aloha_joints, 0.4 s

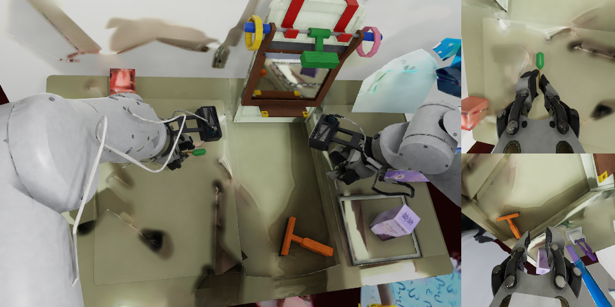R joints -27 -30 24 -106 -20 -11 77, 401 -241 147, 12 17 -98, 82 -57 0, 30. L joints -13 -81 65 -70 0 -18 8, 477 65 49, 16 -51 -85, -98 -18 -8, 3. Camera 157 193 866, 35 -26 -90, -10 -97 24
[-0.222, -1.415, 1.134, -1.226, 0.003, -0.319, 0.143, 0.03, -0.470, -0.516, 0.422, -1.854, -0.350, -0.196, 1.335, 0.25]

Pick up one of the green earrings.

[-0.228, -1.392, 1.099, -1.302, 0.116, -0.361, 0.157, 0.00, -0.470, -0.516, 0.422, -1.854, -0.350, -0.196, 1.335, 0.25]
